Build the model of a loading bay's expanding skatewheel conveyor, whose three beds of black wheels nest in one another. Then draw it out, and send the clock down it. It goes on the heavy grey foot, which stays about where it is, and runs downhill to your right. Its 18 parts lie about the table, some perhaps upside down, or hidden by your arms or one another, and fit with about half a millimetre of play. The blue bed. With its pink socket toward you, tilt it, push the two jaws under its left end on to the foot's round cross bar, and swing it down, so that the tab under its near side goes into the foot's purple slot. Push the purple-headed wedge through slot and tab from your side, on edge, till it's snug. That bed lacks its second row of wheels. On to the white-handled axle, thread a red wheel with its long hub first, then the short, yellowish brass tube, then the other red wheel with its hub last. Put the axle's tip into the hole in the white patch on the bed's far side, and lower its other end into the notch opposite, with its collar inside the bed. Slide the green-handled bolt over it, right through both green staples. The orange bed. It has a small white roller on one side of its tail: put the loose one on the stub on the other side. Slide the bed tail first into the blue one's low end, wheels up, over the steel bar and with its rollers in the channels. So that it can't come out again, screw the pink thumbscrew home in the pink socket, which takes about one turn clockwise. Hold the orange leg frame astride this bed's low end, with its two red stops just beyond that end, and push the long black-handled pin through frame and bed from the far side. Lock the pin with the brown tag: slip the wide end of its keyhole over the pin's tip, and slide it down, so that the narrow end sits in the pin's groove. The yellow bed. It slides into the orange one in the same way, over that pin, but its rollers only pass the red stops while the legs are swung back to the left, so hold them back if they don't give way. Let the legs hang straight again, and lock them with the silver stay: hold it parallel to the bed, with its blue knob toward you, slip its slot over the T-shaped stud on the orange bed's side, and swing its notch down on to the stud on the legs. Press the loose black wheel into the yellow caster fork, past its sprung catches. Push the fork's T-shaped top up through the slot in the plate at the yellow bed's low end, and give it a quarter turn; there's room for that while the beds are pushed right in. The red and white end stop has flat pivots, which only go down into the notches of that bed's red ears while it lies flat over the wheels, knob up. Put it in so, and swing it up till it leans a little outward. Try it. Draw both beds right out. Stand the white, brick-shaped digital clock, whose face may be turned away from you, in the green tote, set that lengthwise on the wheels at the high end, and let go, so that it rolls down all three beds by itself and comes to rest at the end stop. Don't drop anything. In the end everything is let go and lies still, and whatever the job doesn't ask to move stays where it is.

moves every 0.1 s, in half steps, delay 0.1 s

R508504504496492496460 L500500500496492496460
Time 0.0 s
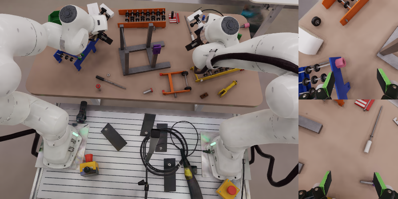C565 R559729435485587547583486554085e599616314 L443729442518588543580513441084e394614325

R514506505492484492460 L498500500492484492460
R527508512483472487460 L498500500483470487460
R531512516479460483460 L496500502477456481460
R537512516475452483467 L496498502473446478463
R535512514473446488476 L498496502471440478473
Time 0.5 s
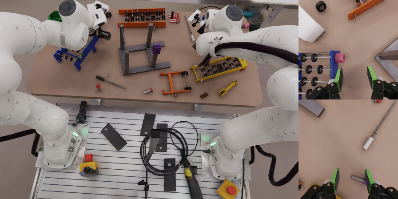C565 R566732437485594532565485575050e601616319 L441729442518592536594495466047e395614326

R533510508476444495485 L498498498471436480483
R531508508478446501494 L498496500473434482493
R530508504480446505500 L498498498475434483500
R528506504482446509500 L498496498475434485500
R528504506489446517500 L496496498475432487500
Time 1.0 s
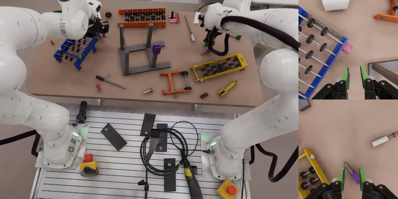C565 R575735438478598500513503599030e600618331 L440728442518596521590475537024e397614327

R530506504491446521500 L496494498475430487500
R528504500495448522500 L496494496477430489500
R524502503497450522500 L494494496477430491500
R520502501501458522500 L492494494479430491500
R518502501501466520500 L490494495482428493500
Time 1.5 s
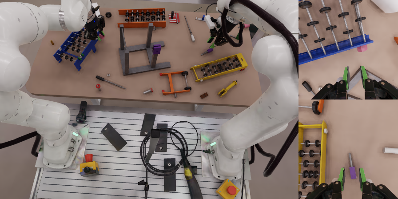C565 R582736437465592484469505595030e599621341 L438727441517598513549481585024e398614328

R512500501501478514500 L488492493482428493500
R506498502500486508500 L485490491482428495500
R500500502502494504500 L479488489484426495500
L479492485486426495500
L475492479488428495500
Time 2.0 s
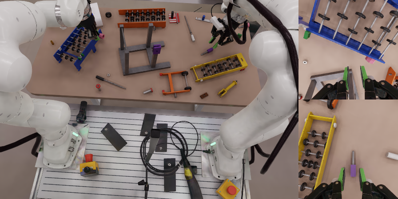C565 R584737437460589479454500589030e598622345 L433725438516598508473497596024e399614326

L471494478488428495500
L466498474488428495500
L464502470488428495500
L466504470492440496500
L472504472494450496500
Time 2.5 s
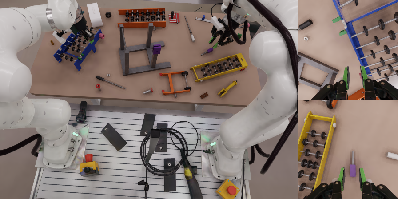C565 R584737437460589479454500589030e598622345 L425725433516598507423508563024e400614319

L483504481496468496500
L487504489498482498500
L496500496500490500500
hold
hold
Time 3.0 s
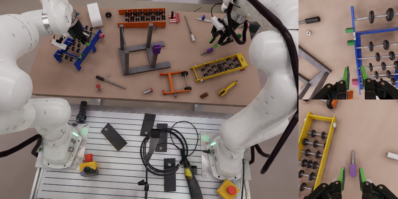C565 R584737438460589479454500589030e598622345 L422725429516598508411511544024e401615315

hold
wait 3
L502510504
L502518508
L503532512
L503538514
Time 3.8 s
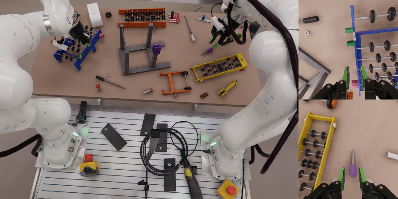C565 R584737437460589479454500589030e599622345 L422729430516598508411511544024e402615317

L503536510
L502530506
L500518502
L502512500
L502506500e510500503
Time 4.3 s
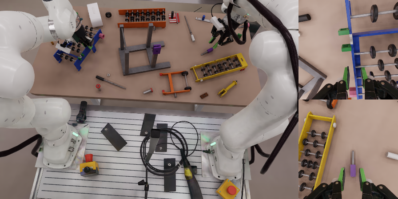C565 R584737437460589479454500589030e599622345 L422735431516598508411511544024e402614322

Le510502501
L500500502500500498476
L500498500500500500476
L500498500500502500478
L500500500500502500489
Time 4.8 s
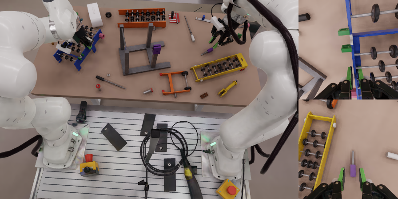C565 R584737437460589479454500589030e599622345 L422736431516598509411511544005e403614322

L500500500500500500495
L500500500500500500495
L500500500500500500495
hold
L500492498
L500484494
L503460490
L505442488500502500495
L521416489504506498495
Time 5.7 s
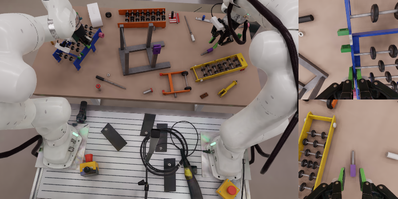C565 R584737437460589479454500589030e599622345 L423729430516598509411510545005e403615316

L533402490506508498495
L553388489508514500495
L561384488510516499495e516518437
L575388488512520501495e519518447
L581396481512522501495
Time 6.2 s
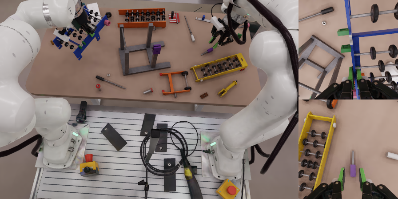C565 R584737437460589480454500589030e599622345 L437701427518597516418506557005e405618301

L597414476510526503495
L607426474510530505495
L617450473508532506495
L621458473506534502495
L627470477504538496495e506492528
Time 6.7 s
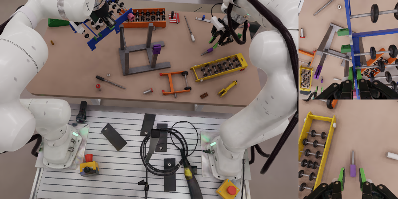C565 R584737437460589479454500589030e599622345 L463685420519596520435497576005e405620297

L631470480504538492495e506488538
L631472484503538488495
L631470486503538486495
L615482487503534486495
L601494484501530486495
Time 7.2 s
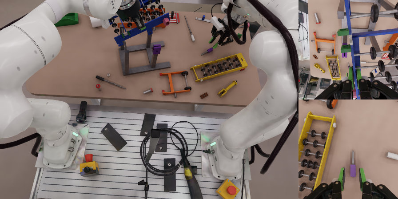C565 R584737437460589479454500589030e599622345 L497679415533593514465499594005e406617307

L567512484501520488495
L539522490500514492495
L508530496502508496495
L496528494
L490522499
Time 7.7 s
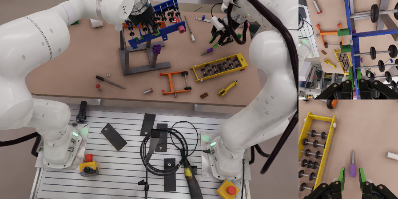C565 R584737437460589479454500589030e599622345 L509684411541591509479500598005e406616314

L492512496
hold
hold
L500494502
L500494502
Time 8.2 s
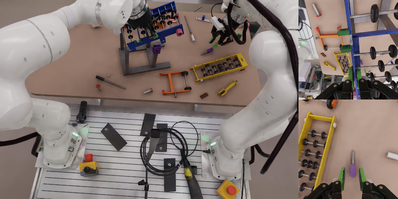C565 R584737437460589479454500589030e599622345 L507687411541591509479500598005e406616313

hold
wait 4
L494502500
L484504503502498500495
L486504501
L496502498
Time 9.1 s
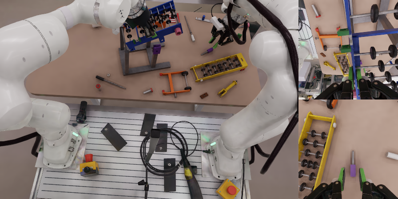C565 R584737437460589479454500589030e599622345 L506687412542590510479499598005e405616312

hold
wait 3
L496502502
L494502500
L488504499
L486504497
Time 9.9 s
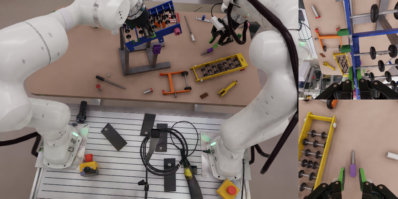C565 R584737437460589479454500589030e599622345 L505687411542590510479499598005e405616311

L482506497
L500500500
L500500500
L504496500
L494504498
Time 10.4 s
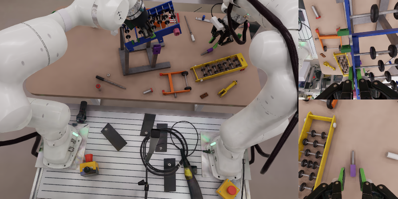C565 R584737437460589480454500589030e599622345 L504688411542590510479499598005e405616310

hold
L502498500
L506498502
L506498502
hold
hold
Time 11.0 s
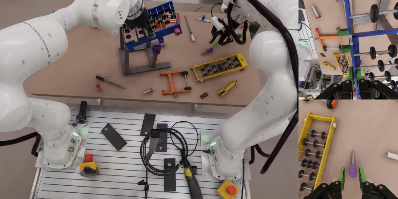C565 R584737437460589480454500589030e599622345 L505687411542590510479499598005e405616310

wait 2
L498502498
L494502498
L490504497
L488502497
L488502497502500500495
L488504495
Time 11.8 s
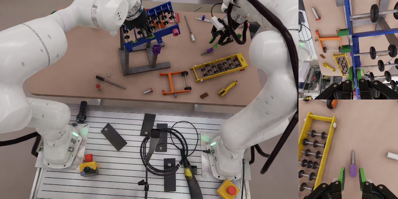C565 R584737437460589480454500589030e599622345 L503688411541591511478498598005e405616309

L488504495
L490502497
L492502496
L492502494
L492502496
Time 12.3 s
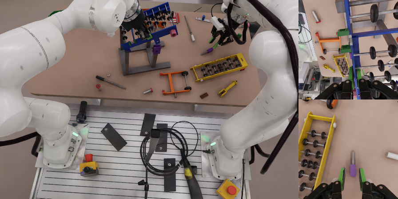C565 R584737437460589480454500589030e599622345 L501689410541591512478498597005e404616307

L494502496
L498500496
L498500496
hold
hold
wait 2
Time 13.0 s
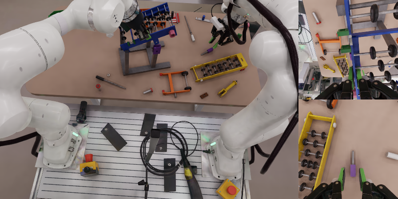C565 R584737437460589480454500589030e599622345 L500689410541590512478498598005e404617307

L502504500500500502495
L504508500498500506495
L508512502497500512495
L508514504497500514495
L506512504497500512495
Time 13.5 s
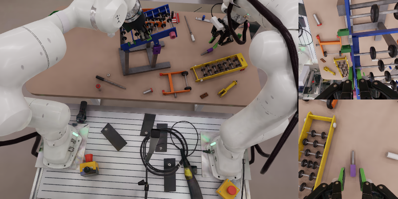C565 R584737437460589480454500589030e599622345 L501691410536593510479498598005e405616309

L506512504499500512495
L506514504497498512495
L506514502497500512495
L506512502497500512495
L506512502497500512495
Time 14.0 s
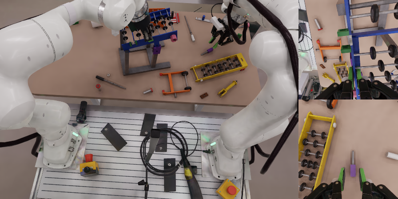C565 R584737437460589479454500589030e599622345 L502693411527596509479497598005e408616315

L504512502497500512495
L504512502497500510495
L504512502499500512495
L504512502499500512495
L504512502497500512495
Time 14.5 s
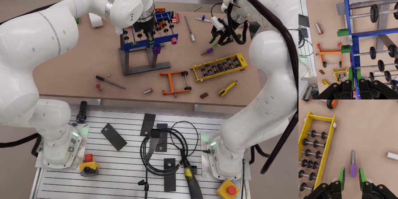C565 R584737437460589479454500589030e599622345 L503696411518598507479497598005e409615320

L504512502497500510495
L504512502497500512495
L504512502499500512495
L502512502497500512495
L502510502498498508495
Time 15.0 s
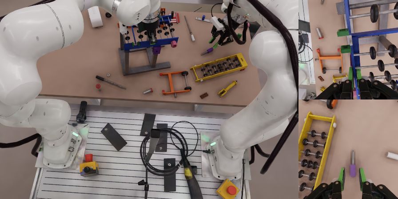C565 R584737437460589479454500589030e599622345 L504699411508600504479497598005e411616328

L502508502498498506495
L500504500
L500504500
L500504500
L500504500
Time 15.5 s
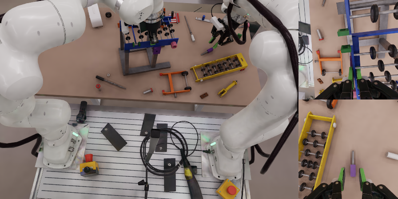C565 R584737437460589479454500589030e599622345 L505700411505600504479497598005e411616331

L500504500
L500500500
hold
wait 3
L500500500500500500519
L500498500500500500519
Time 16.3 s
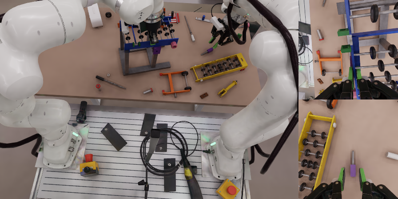C565 R584737437460589479454500589030e599622345 L505700411505600504479497598006e411616331

L500498500500500500518
L502496502502500498508
R500510500 L502490502
R500522502 L500484502
R500542504 L498468496500500502500
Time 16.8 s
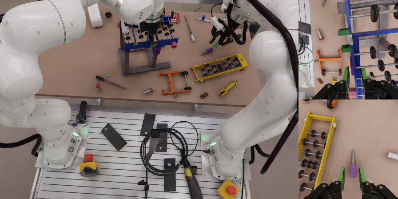C565 R585738437460589479454500589030e598623346 L505699411505600504479497598024e411616330

R498556506 L496456492
R498550504 L488456471503504510500
R498538504 L479468451503508518500
R498522504 L460494426506514530500
R500518502 L445510419506516538500
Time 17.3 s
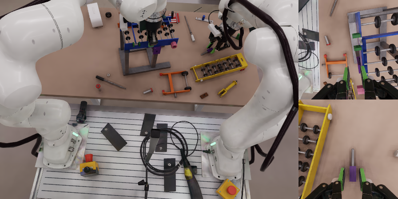C565 R584749438460589479454500589030e597625351 L500691401491599505485493599024e411616323

R498510502 L428538426504520542508
R498504502 L420548436502524542508
R498500504500502502470 L408564459502526540506e502510438
R500500504500502502470 L404570467502528536500e500512432
R500502502500500500473 L400574476504530534500
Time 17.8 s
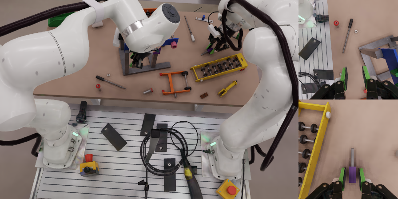C565 R584750438460589480455500589023e596625351 L480704386458590512508490599032e411617312

R498502500500500500482 L405576481502530530500
R498502500500500500486 L405576485502530528500
R500502502500500500486 L403576488503530526500
R500502502500500500486 L405570487505532524500
L409568485505532524500
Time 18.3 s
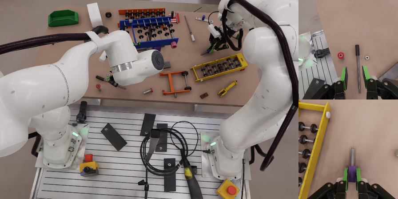C565 R584750438460589480455500589015e596625352 L451726380438573530541497591032e408620297

L427552488505526518500
L441542489505522514500
L466522496502514508500
L480514495502508504500
L498502500
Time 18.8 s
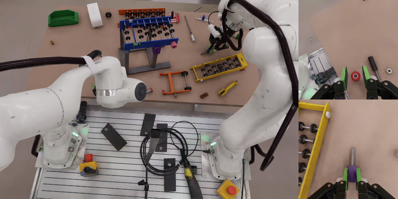C565 R584750438460589480455500589015e596625352 L437735378436564542555500583032e403622289

hold
hold
hold
hold
hold
hold
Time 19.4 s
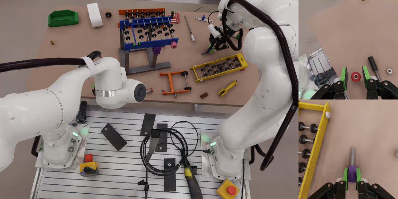C565 R584750438460589480455500589015e596625352 L437735378436564543556500583032e403623289

hold
R500494500
R500486500
R490470493498506498490
R479456483498514494490
R460452470497526490490
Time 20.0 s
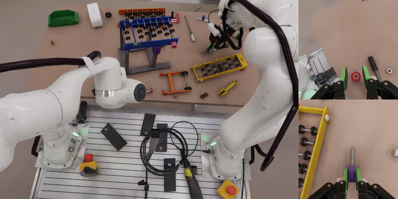C565 R583747438460589480458501591015e597624349 L437735378436564543556500583032e402623289

R450458461497536488490
R439466453497540486490
R437466452497544484490
R437468452497544484490
R441468453499544486490
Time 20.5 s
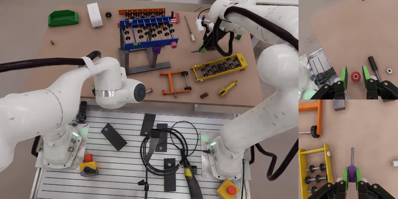C565 R568737428465593490494508599015e600618331 L437735378436564543556500583032e402623289

R445470455501544488490
R445472453501544488490
R447472453503544490490
R447472455506544492490
R449474451508544494490
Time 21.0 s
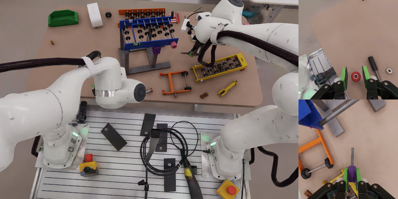C565 R553729417473596504536506593015e604616313 L437735378436564543556500583032e402623289

R451474451510546495490
R451474451512546497490
R453474451514546499490
R451476449516546503490
R451478451518546507490
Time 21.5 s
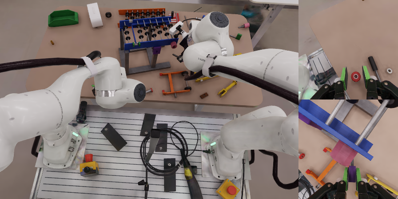C565 R538723405479595523571499570015e604619294 L437735378436564543556500583032e402623289

R449478451519546511490
R445478453521546515490
R441478457523542517490
R442480463523540519490
R451484479519532517490
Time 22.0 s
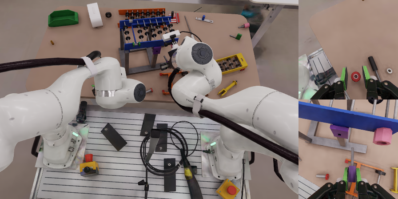C565 R522716393480586547593502535015e601625275 L437735378436564543556500583032e402623289

R459488492517524515490
R477492511511516509490
R487496519506508504490
R495496520
R495500516
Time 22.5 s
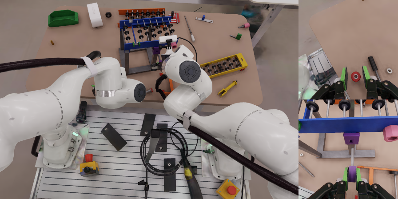C565 R514714392480579558597509521015e594629269 L437735378436564543556500583032e402623289

R500500508
R502500504
hold
hold
hold
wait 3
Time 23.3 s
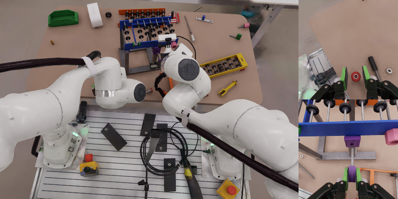C565 R513714394480579558597509521015e593628270 L437735378436564543556500583032e402623289

hold
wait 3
R498500504
R494500506498498500490
R494500506
R494500504
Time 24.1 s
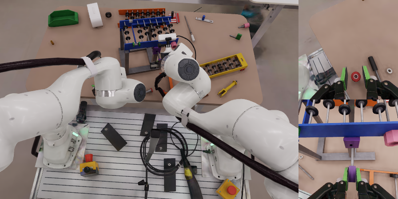C565 R513714394480579558597509521015e592628271 L437735378436564543556500583032e402623289

hold
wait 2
R498502502
R496502504
R497500510
R497500512
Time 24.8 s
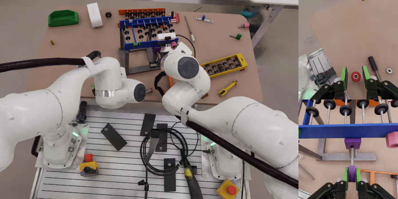C565 R513714395480579558597509521015e592627272 L437735378436564543556500583032e402623289

R497502512
R497502512
R497500514
R497500514
R497500514502500500490
